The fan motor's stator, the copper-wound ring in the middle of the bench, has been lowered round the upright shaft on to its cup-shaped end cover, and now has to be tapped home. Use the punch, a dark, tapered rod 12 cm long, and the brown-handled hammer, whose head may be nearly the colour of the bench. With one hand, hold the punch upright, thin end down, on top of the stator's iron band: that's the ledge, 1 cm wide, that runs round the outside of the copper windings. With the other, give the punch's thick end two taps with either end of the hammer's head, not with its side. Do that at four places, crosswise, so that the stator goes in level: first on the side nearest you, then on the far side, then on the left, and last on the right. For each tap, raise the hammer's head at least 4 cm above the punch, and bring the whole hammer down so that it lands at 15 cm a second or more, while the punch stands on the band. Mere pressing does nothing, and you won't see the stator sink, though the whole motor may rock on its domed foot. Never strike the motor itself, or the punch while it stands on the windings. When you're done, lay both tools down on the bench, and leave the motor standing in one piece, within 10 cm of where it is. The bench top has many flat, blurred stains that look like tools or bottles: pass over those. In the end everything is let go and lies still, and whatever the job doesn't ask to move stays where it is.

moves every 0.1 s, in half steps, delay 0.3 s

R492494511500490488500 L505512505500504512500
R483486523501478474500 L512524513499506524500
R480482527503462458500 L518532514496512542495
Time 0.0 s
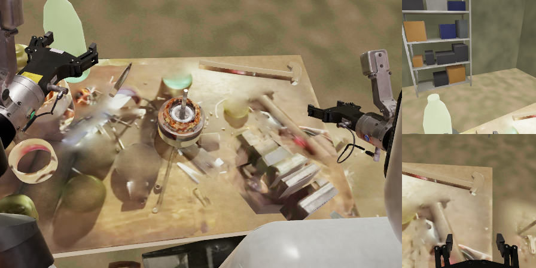C557 R593652373483562577598499522071e627639253 L459612366522523595597500477071e472642245

R482484527503450445500 L518532514495518554495
R489488526504446442495 L518532512494522560494
R490488527504446442495 L518534510490522559500
R490486529506444442495e579370604 L518530510490524557495
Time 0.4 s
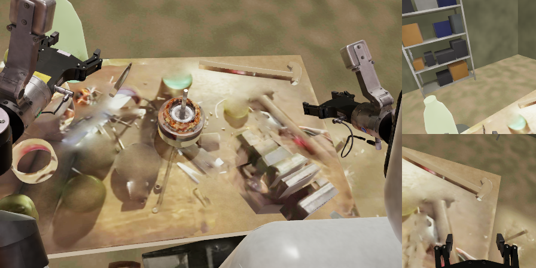C557 R589650377482565573589479541071e638633264 L460616368521529593594522472068e466640243

R490484531505444444500e554372595 L516528511493526556500
R494484531505444446500 L514530511491528555500
R490484531506442448500 L514530509491530555500
R492484531506440450500 L514528511491532553495
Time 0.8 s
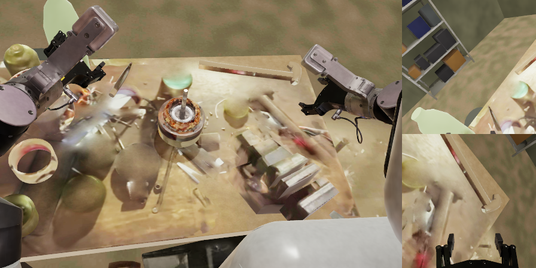C557 R585650381481572567550449570066e656611284 L463622371520543588571556457063e450631243

R490488531504440452500 L514530511489534553495
R490490531506440452495 L510528510492536551494
R484492527505438454495 L510526510492536549500
R484496527503438456495 L508528512490538549495
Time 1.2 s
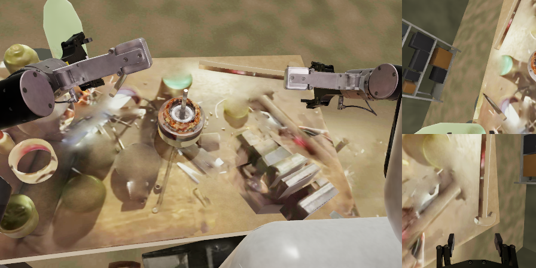C557 R583648385480578560494438578065e658594297 L466628373519556581534573441059e436621248

R484496527504438458500 L508526512490540549500
R484498527504436460500 L506526511491540545495
R485500525504436462500 L508526512489542543500
R486502528503436464500 L505524513489542543500
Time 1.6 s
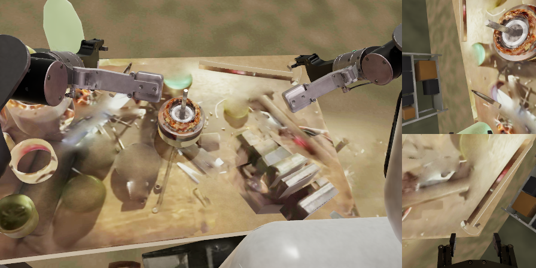C557 R579648390480583553441447560060e654586305 L468634375518568571489574433053e429611256

R485504525503434464500 L507522516490544541500e500474551
R485504525505432466494 L509524514490546537495e500472551
R483506525505432466494 L505524513490548537495
R487508526504432468495 L503526513489548534494
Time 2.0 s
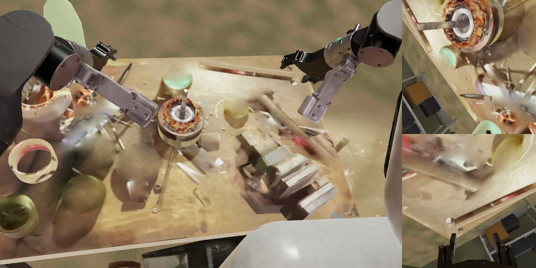C557 R576649395480587545408468521059e648582312 L469640377515578560447558439050e429606266

R483508525502430470500 L507526514487550532500
R485512523502432472500 L505526515487550532495
R483512523503432474500 L505524515488552530500e514470554
R485516522503430474500 L505524515487552526495e514464554
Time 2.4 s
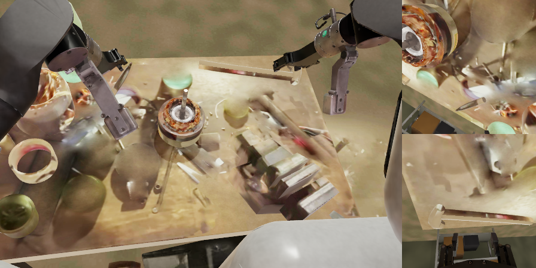C557 R573650400479590537405491469053e639578319 L470645379513586549415535460044e430603276

R485516523503426474500 L499524516487552526500
R487518526504418472500e417446528 L503524517487554524500
R490518527504416472500e411462525 L505526515485554522500
R496518528507428475500 L490528518481544521500
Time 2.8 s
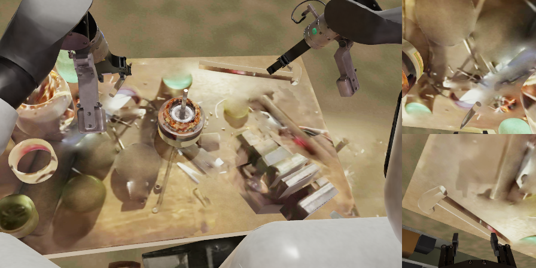C557 R568653404478593529431506428053e628573324 L471651381510593536401513494039e434597286

R495518525508442481500 L481532523480538520500e551388578
R489524524504464491500 L479532524485524515500e553428562
R485530523501482494500 L476528528492510511500e544462544
R493520513501492496500 L485514515
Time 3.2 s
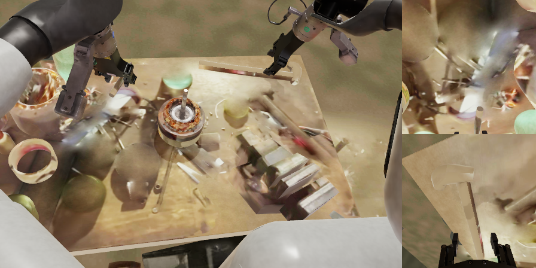C557 R565657409479595521481517403053e613568328 L473657384510597522404504527038e438583298

R497508504 L493504503
hold
hold
hold
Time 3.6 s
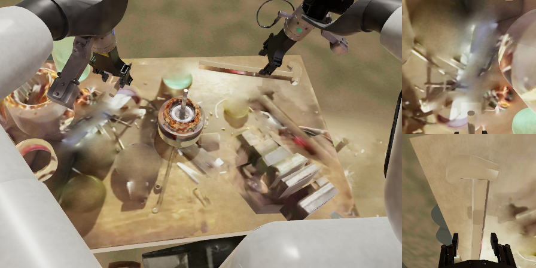C557 R563661412480596520495519402053e604573329 L470662388506598516406500534038e445575306

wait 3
R498522498494500507500 L501522504
R497544495491498513500 L501544506500498500500
R499550496494500509486 L502550500500498500490
R498542498497502504486 L500544498500500500490
R498528500500502502481 L498530498498500500483e514492511
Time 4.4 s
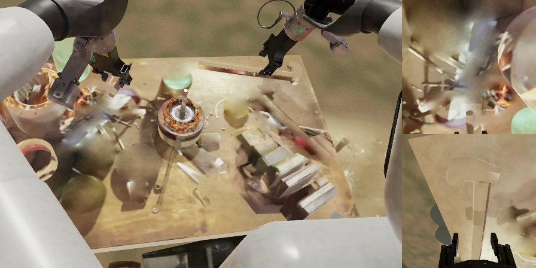C557 R563663412477596518496517402053e603575329 L470664389506598517406500534038e446576306

R498520500500500500488 L501522496498500500488e514484511
R498508502500500500465 L496506501501500504475
R496504499500500500471 L498502500500500502481
R500502500500500500476 L502500500500502500487
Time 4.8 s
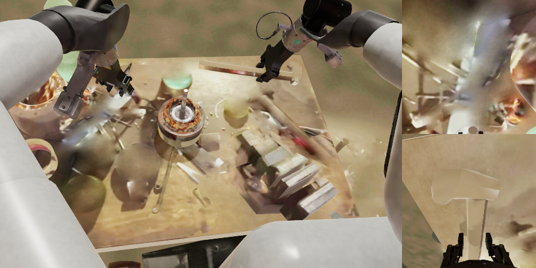C557 R563671412475596516495515401033e599583328 L470672389507598516406501533022e448578308

R500500500500500500476 L502500500500500500487
R500502500500500500476 L502500500500500500487
hold
hold
